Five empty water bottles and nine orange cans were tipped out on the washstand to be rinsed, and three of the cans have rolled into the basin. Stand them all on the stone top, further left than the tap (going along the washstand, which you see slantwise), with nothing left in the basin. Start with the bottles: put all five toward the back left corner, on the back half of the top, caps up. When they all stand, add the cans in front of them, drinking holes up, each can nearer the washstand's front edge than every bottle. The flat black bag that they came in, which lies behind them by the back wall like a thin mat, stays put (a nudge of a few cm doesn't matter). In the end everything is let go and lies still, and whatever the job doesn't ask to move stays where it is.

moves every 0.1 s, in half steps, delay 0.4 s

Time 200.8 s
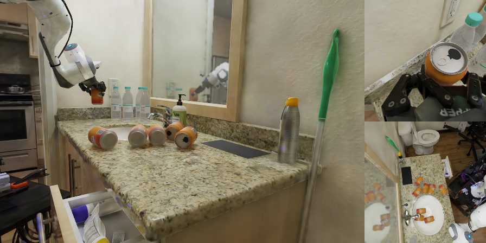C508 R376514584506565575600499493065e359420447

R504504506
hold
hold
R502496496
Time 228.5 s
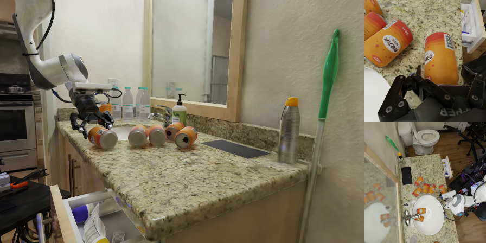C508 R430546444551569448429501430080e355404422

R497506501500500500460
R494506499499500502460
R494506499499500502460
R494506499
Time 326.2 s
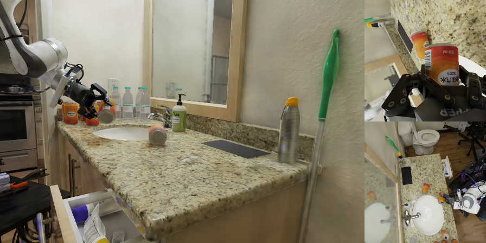C508 R430527469584555502447581525065e341399407

R397524629559486516490e530512538
R388518629560486519490e532512534
R382512624562486524490e533512528
R381506617560488528490e537512521
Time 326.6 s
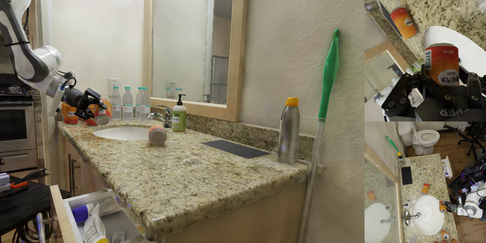C508 R419531488583551521445573540065e344400413

R381498608558488531490e537510516
R382490602556488535490e536510514
R386484593554488536490e534508508
R393478583549490536490e530508506
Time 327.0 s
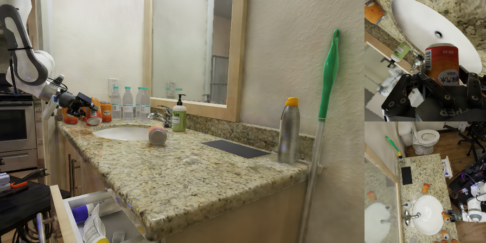C508 R401532507576549542436555554065e346401418

R404476570544490533490e528506503
R414474560538492531490e526506502
R429476547531492527490e522504500
R444480535524494523490e519504498
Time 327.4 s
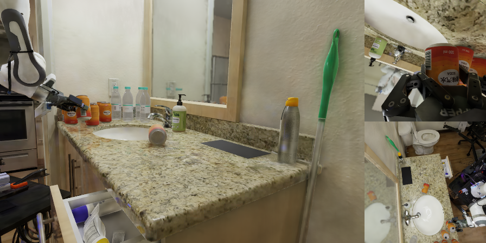C508 R384531521567546558426532560065e349402420

R464486522518496518490e515502496
R482492513512498511490e513502497
R493496505510498507490
R496498503506498505490
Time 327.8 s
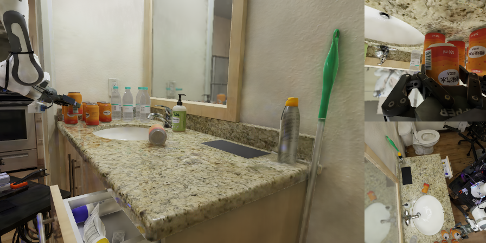C508 R369527531557543570420508560065e352403421

R497498501506498505490
R497498501504498504490
R497498501504498504490
hold
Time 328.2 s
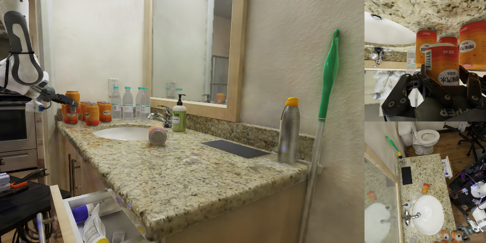C508 R366525533555542572420502559065e353403421

hold
R497502496
R498504495
R498504495
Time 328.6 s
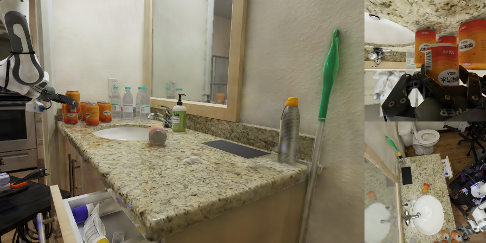C508 R366525534554541573419500559065e353403421

R498504495
R499502497
hold
hold
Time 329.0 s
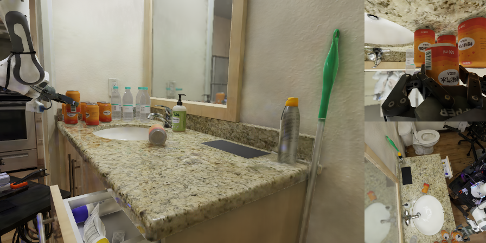C508 R366525534553541574419499559065e354403420

hold
R500524500
R500550500
R500568500
R498582499
R496580500e617572557
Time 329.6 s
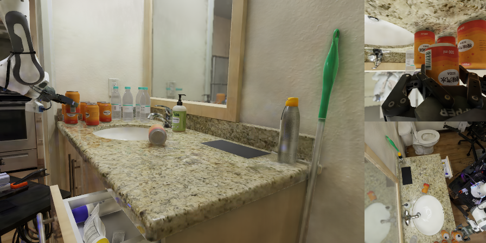C508 R366525534553542574419499559065e354403420

R496572503e602570551
R496560503
R496550503
R497538505496502496490
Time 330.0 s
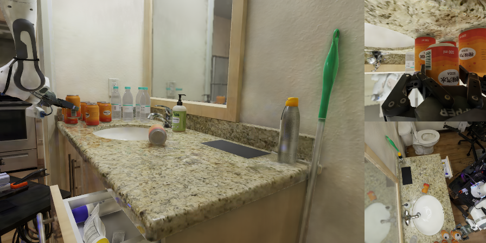C508 R366531533553540575419499558065e362408425

R499528506496500494490
R500520509496500494490
R501516507496500494490e523524516
R503512508496500494490e521522515
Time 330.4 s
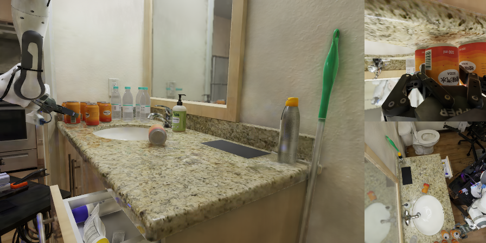C508 R366539533552542574419496559065e372414429

R503512508496500494490
R504512506496500494490
R504512506496502494490
R502510505496502496515
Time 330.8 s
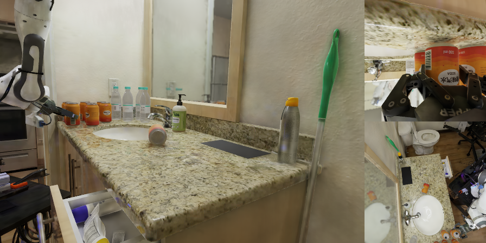C508 R365540533552542575419496559065e374416430

R500508504496500498515
R499506502498500499515
R500502500498500499510
R491492487
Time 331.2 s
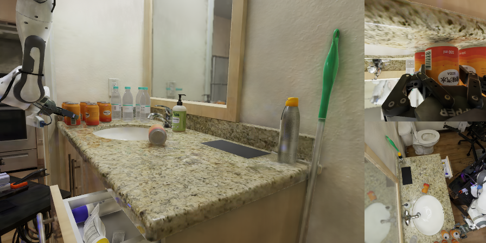C508 R366541533553541574419498559065e376417431

R480482472
R467468450500508500500
R458458427497516501500e449452463
R470458431498516499500e452454462
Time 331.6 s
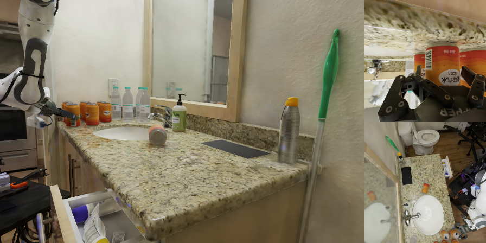C508 R366542534553542574419499559080e377419432

R479456431496524498500
R491460433494534499500
R490460435493544501500
R485456436493546501500
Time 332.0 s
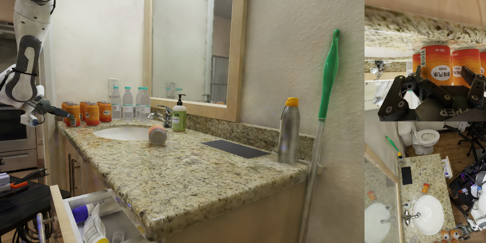C508 R360540530555544571421498562080e376417431

R482456442493548501500
R479456449492548503500e464486509
R486464466496534500500e472490506
R493476483500520500500
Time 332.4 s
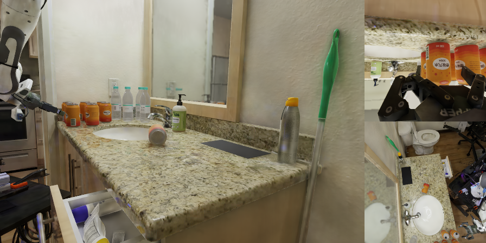C508 R356535522565547559433499574080e371414430

R503488490500510500500
R507494490500508500500
R507494490500506500500
R506494492
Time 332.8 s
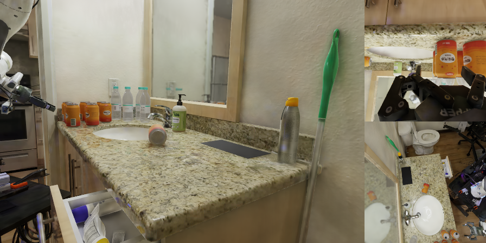C508 R353531516575550544449501586080e368413431

R505494494
R504494497
R504494497
R503494499
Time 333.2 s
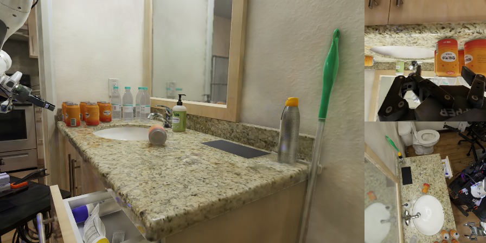C508 R352530515576550542451502587080e367413432

R503496499
R503496499
hold
hold
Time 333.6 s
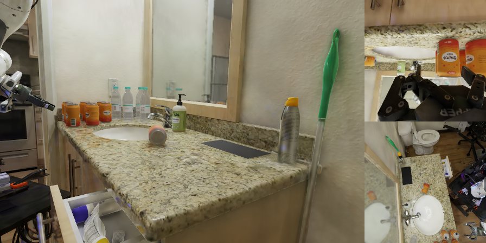C508 R353530514576551540453502588080e367413432

hold
hold
R499504497
R497504496
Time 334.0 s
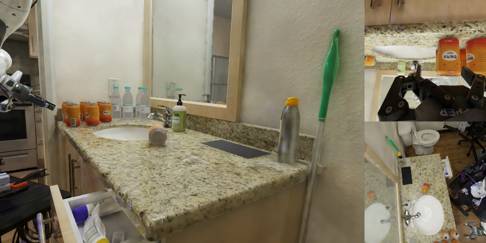C508 R353529515577550540453502588080e367412431

R497504496
R496504498
hold
hold
hold
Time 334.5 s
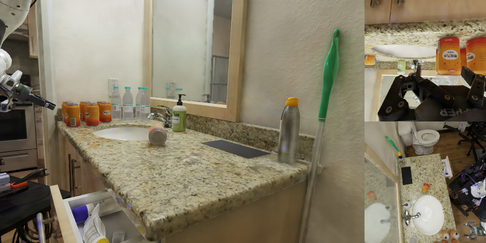C508 R353529514577550540453502588080e367412431

hold
R504504497e496496496
R513512487496502500500e479488492
R534524468490504497500e455474482
R557532448485506495500e425460471
R583532432482510491500e393448459
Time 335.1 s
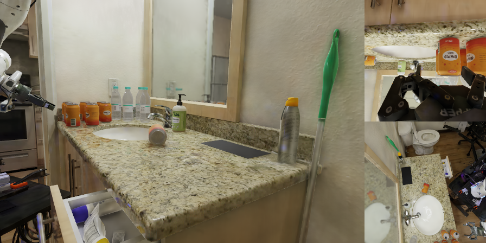C508 R353529514577550540453502588080e366412431

R604522418481514488500e362442446
R618504412484518487500e335444432
R623482412491522487500e313450422
R623460416498524490500e301464411
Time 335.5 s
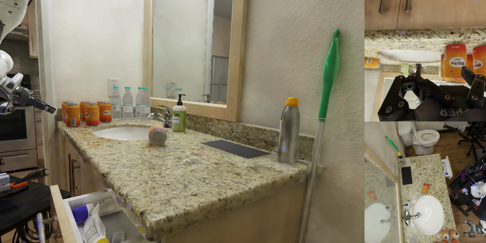C508 R355533510577553537454504589080e364410430

R613438427506526492500e295480401
R598418439516524495500e295496395
R582408452521520495500e306512396
R566408462524516496500e326526401
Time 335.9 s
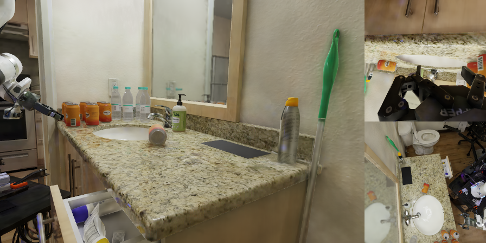C508 R372538495581555522466512593080e344403421

R548414471524510496500e354534411
R530426480521506497500e386534425
R518448482513502497500e421528444
R508472484e455518464
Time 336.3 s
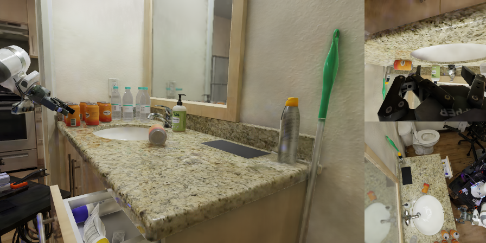C508 R387530487583555514482503598080e320401409

R504492484
R500504487493496501500
R499510488490496502500
R499512488489498504500
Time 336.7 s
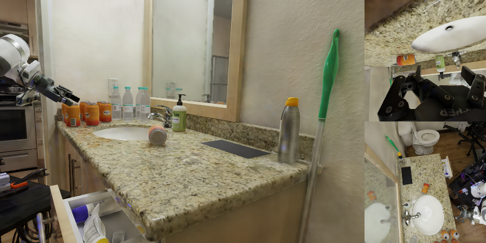C508 R392519486584552517487488598080e303405400

R500512491489498504500
R500512491490498502500
R498512495492498503500
R499510497
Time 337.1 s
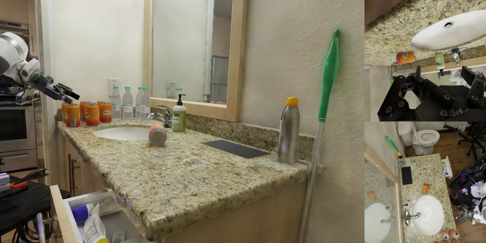C508 R392517485584551518487487598080e300406397

R498508499
R499504502
hold
R501498503
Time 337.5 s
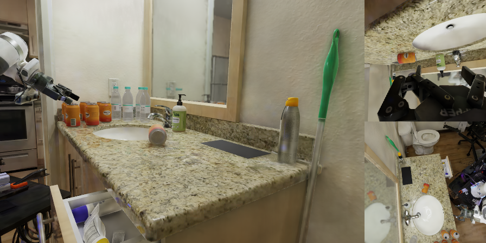C508 R392518484584552517486490599080e300406397

R503494504
R503494504
R503494504
R503494504
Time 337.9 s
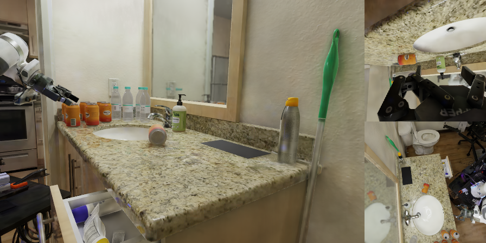C508 R392519484583553517486491599080e302406398

R501496503
hold
hold
hold
hold
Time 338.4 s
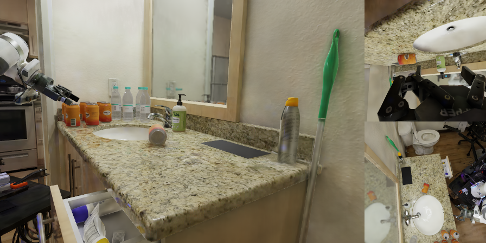C508 R392519484583553517486491599080e302406398

R502498505502502501500e504498504
R510488521507508504500e520492510
R522476540513516509500e543482522
R543462562521528517500e575472533
R570456575526540524500e610464549
R601454580529552532500e643462563
R635464570529562539500e673466574
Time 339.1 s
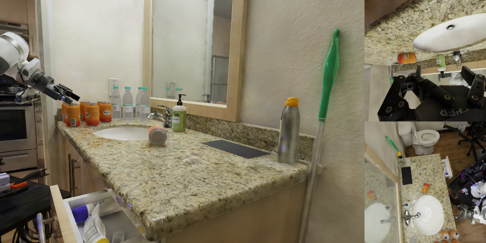C508 R392518485584552516487490599080e302405398

R669480551529572544500e697476579
R699502526528580547500e716492582
R719528496522586549500e726512580
R725554467517588551500e728534577
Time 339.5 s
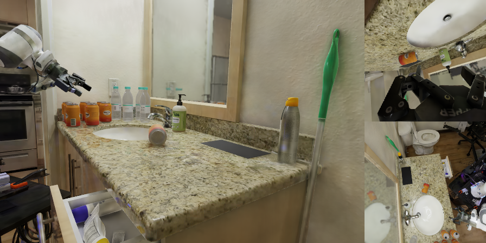C508 R402507494581558507510475596080e314402402

R717578443512588551500e722554571
R701594424510586547500e709572560
R684600411507580544500e693584548
R662600405505574538500e672590537
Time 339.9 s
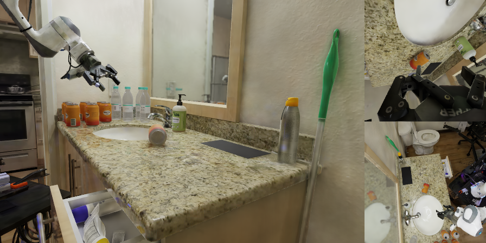C508 R431504494565575485553470579080e339400410

R635594409503564533500e645590528
R608580420503554526500e619582522
R580560439501542521500e590570516
R554536464501530512500e559550512
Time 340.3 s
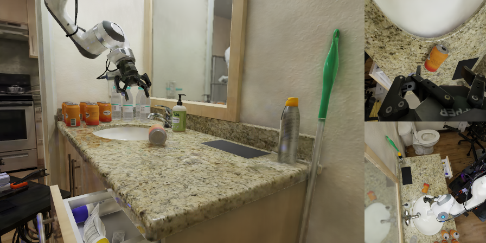C508 R460517478534588466587485547080e367407418

R533514488502518505500e534530508
R519498503502510501500
R511490505
R509488504
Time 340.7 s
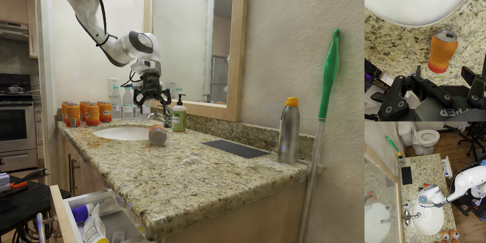C508 R475530463510591460598499522080e384418421

R507488504
R505490503
R505492503
R504496502
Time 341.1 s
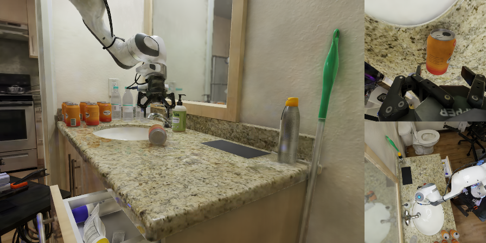C508 R477532462506591460599501517080e387421421

hold
hold
hold
hold
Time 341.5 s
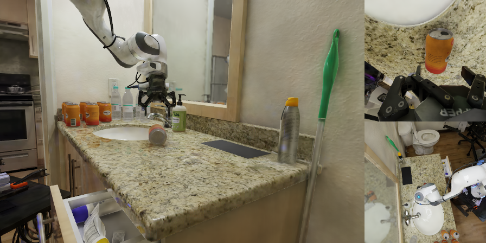C508 R478531462506591460599500517080e387421422

hold
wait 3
R498526499
R497554501
R497580496
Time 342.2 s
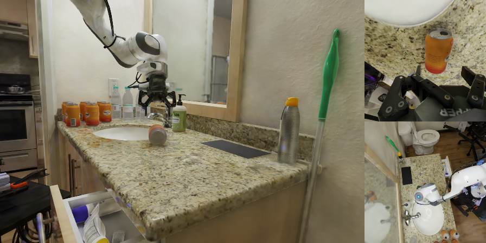C508 R478531463506591460599500516080e387421422

R502596492
R506586487
R511570483498496495500
R511546483498496495500
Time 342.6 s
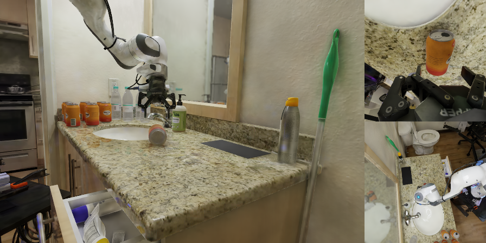C508 R477534463505591460599501515080e389422422

R509528487499494493500
R510512489499494493500
R509504491499494493500
R509502491501496494500
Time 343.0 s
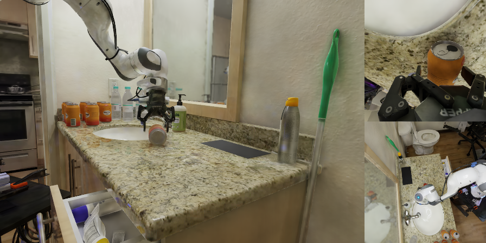C508 R477546462503591460599503513080e393427423

R508502493501496494500
R506502492501496494460
R503504490500496496460
R498502490499496497460
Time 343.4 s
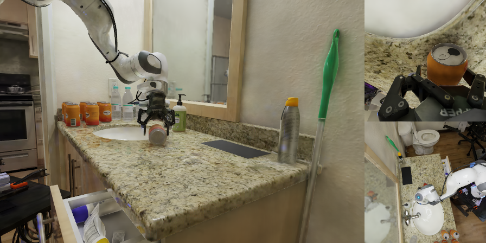C508 R477549462503591459599503514080e394428424

R496498494499498497460
R496498496498498499460
R496498496500500500460
R496498496500500500460
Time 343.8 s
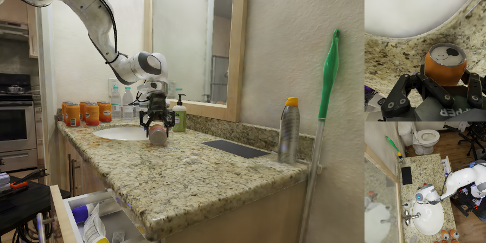C508 R478549461505591460599501515068e394428424

R496498496
R496478498
R498458499
R499420502504496509490
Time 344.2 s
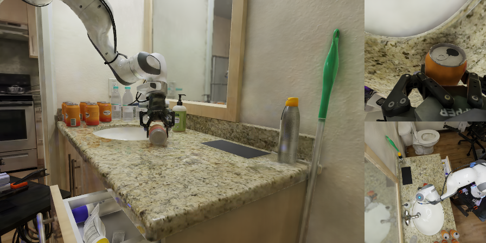C508 R478549461506591460599500516066e393428423

R496388503509494518490
R492374503514488534490
R493370505520482544490
R496378509523480547490
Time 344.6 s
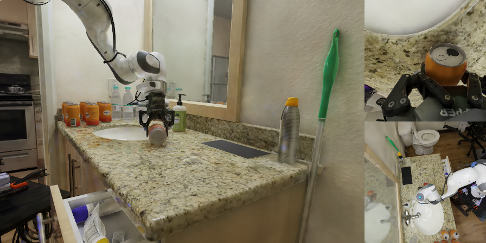C508 R478547460507591460599499516066e392426423

R499390511526478551490
R499428515520484539490
R502462519516490526490
R503490521512494517490
